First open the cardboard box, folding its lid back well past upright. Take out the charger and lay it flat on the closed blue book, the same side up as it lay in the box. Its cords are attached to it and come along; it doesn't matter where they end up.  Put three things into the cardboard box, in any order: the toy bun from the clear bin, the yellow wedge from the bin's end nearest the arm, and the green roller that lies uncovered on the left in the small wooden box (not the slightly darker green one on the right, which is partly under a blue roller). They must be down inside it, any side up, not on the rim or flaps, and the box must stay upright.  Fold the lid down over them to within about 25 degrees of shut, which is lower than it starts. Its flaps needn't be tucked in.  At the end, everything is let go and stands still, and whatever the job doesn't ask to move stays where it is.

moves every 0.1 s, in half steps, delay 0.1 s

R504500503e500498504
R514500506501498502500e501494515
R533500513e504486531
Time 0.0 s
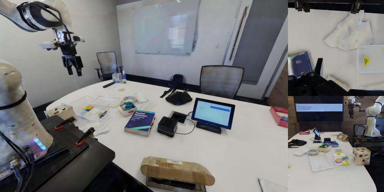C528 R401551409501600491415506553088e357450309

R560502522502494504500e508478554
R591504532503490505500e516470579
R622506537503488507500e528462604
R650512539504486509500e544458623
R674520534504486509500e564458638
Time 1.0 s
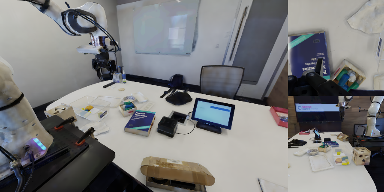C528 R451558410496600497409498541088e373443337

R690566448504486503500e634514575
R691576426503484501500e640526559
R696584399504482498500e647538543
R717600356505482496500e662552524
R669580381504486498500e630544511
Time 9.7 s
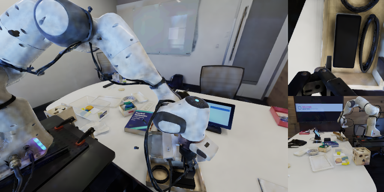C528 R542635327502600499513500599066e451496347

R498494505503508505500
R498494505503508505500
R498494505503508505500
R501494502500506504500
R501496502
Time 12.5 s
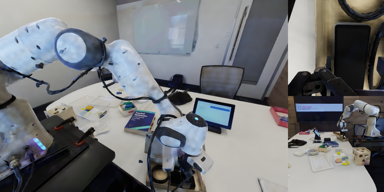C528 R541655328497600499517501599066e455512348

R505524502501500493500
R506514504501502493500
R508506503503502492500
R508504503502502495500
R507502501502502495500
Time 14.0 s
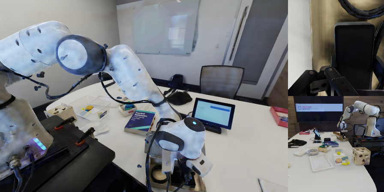C528 R542657328500600500518500598054e455513347

R481430502
R481394502
R491352500
R496324500
R488358499498496505490
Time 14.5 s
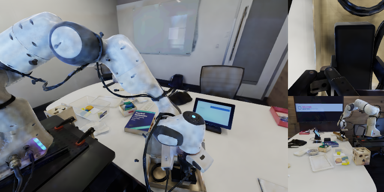C528 R543645329503600501518498598053e453505347

R481374498497498508490
R476392496497498508490
R475424494495498509490
R477446493495498509490
R477464493495498509490
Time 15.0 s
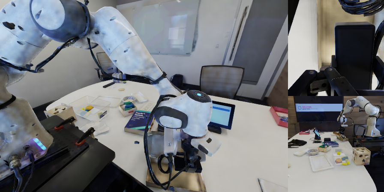C528 R544629329504600502517498598053e450493348

R479474493495500509490
R482476491495500509490
R485476492497500508490
R490476494498500505490
R495480498
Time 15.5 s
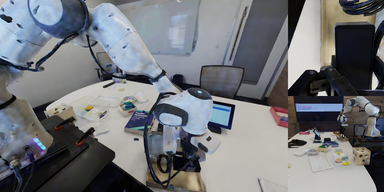C528 R542627328501600501516499599053e449491348

R496488500
R496496502
R498504501
R500506500
R502506499
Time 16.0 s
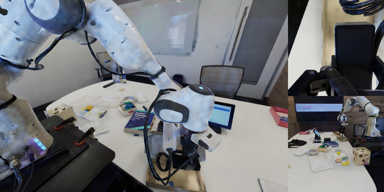C528 R541625328500600500517500599053e448489349

R504504500
R504502500
R504502500
R504502500
R504502500
R504502500
R488470503500492500490
R469438506500482500490
R445402515500468500490
R422372522502458499490
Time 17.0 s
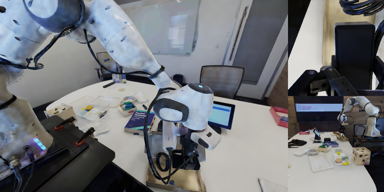C528 R540621329500600499512501599053e445485349

R401390530502456499490
R386418535503458501490
R388452534503462501490
R389478531502464499490
R392490530501466497490
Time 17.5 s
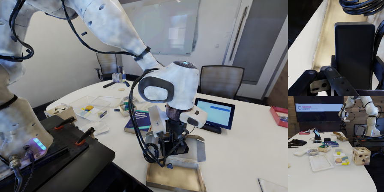C528 R524607334498600500489500599053e434469349

R392494530501466497490
R418492524503474496490
R419486526503474496490
R419484526502472495490
R409484528502470495490
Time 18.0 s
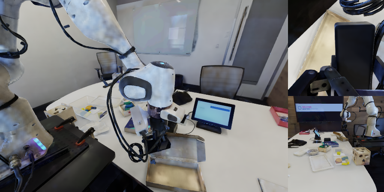C528 R509608339497600499474500597053e427462349

R425484525502474495490
R425484534504472494490
R426482540504470494490
R420484545504466494490
R436484537502472495490
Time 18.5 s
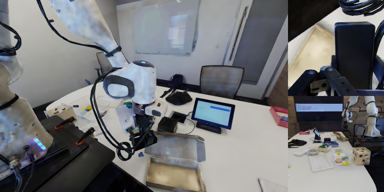C528 R494608345498600499459500591053e420456349

R446486550502472495490
R458486565503470496490
R460490579503466496490
R473492564503472496490
R484492568502472495490
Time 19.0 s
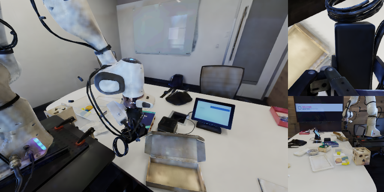C528 R485608357498600499445499583053e414453351

R494492571502472495490
R502492583502470495490
R504492569502476495490
R509494573502476495490
R515494577502476495490
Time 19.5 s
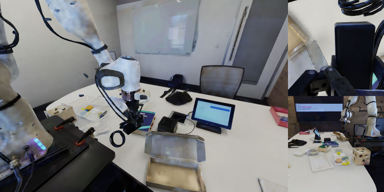C528 R482608371498600499433499574053e413453354

R518496589503472496490
R519498573503478496490
R519502577501478497490
R518508580500476500490
R519510591500472500490
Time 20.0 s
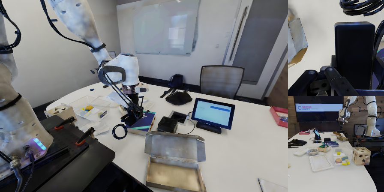C528 R482606385500600500423500564053e412454358

R517510576498478501490
R516512579499476503490
R517512581499476503490
R517512592499474503490
R517510576499478503490
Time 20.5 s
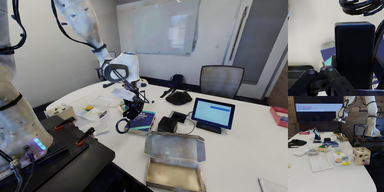C528 R482607400501600500415501553053e414456363

R520516579499476503490
R526522583499474503490
R531528592499470503490
R530528577499476503490
R533542573499478503490
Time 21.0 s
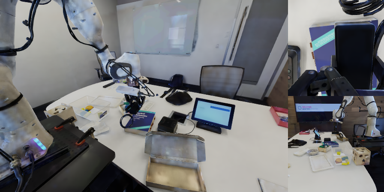C528 R484609415501600500409501541053e417461369

R536554571499480503490
R541564576499478503490
R536558565499482503490
R533570560499486503490
R531580556499490503490
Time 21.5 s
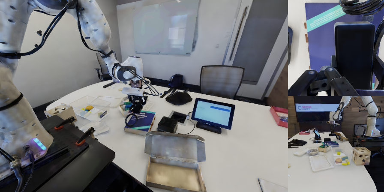C528 R487617425501600500405501532053e422469376

R531588556499494503490
R530576548
R531582550
R530586554
R530592559
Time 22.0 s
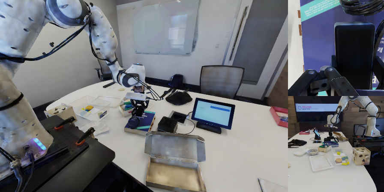C528 R490630432500600499405500530053e428480382

R525576548
R523576544
R524572542
R524564540
R522560536
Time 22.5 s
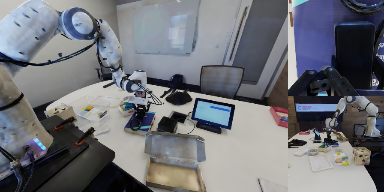C528 R491642438499600498404500529053e431490387

R512544525
R507530514
R506518513
R508512512
R508512512504500500514
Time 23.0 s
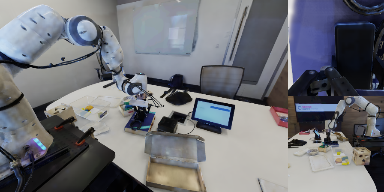C528 R492645439499600498404500529053e432495389

R507510510504500500514
R507510510504500500514
R507510510504500500506
R504512509
R503512507
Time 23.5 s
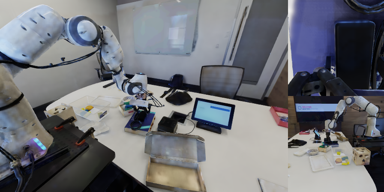C528 R492645440500600498404500529067e432495389

R499498503
R495480498
R496460497
R496442497
R496414495
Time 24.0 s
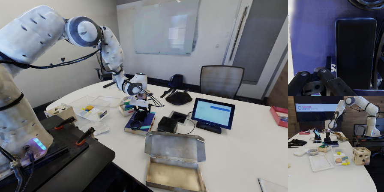C528 R493644441501600500404501529066e432494388

R490392494
R485386487
R478390482496500506500
R474418477496500506500
R470448474496500506500
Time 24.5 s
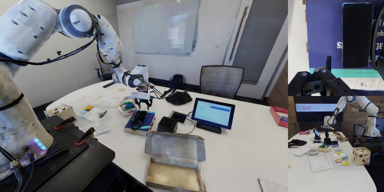C528 R497629444503600502404502529066e430486386

R468472475496500506500
R470486474496500506500
R472488478496500506500
R475486481496500506500
R480484485
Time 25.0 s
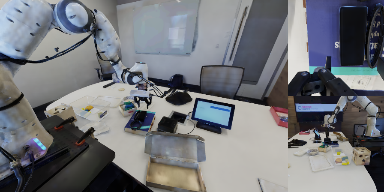C528 R494627442501600501404501529066e428483385

R486484489
R493488495
R496494497
hold
R501506502
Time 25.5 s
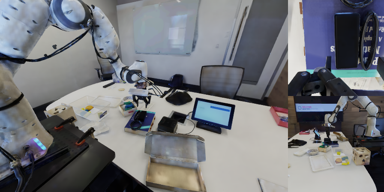C528 R492624440499600500405500530066e427480384

R503508501
R504506503
R504506503
R504506505
R504506505
R504506505
R504506505
R489504536500488500500e494510516
R446502615502458499500e474524548
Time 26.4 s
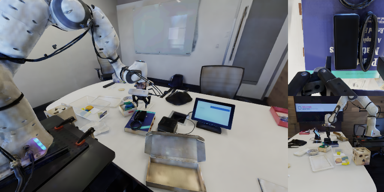C528 R492625440499600500404499528066e425481386

R381498710502420499500e442540588
R391498688499432498500e446536581
R346498725499416498500e424548596
R332498714497412499500e420552592
R356500676497420499500e431550578
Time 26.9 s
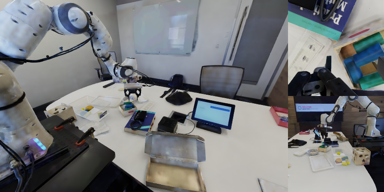C528 R466623475499600501402499481066e417485396

R411502614498448496500e455540550
R472506553498474496500
R517508512498490496500
R533506495
R529502495
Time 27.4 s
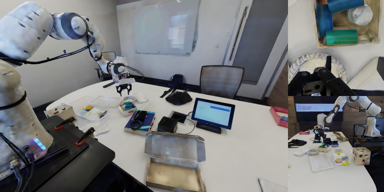C528 R453624489499600501408499460066e409489404

R520500499
R512500503
R506500504
hold
hold
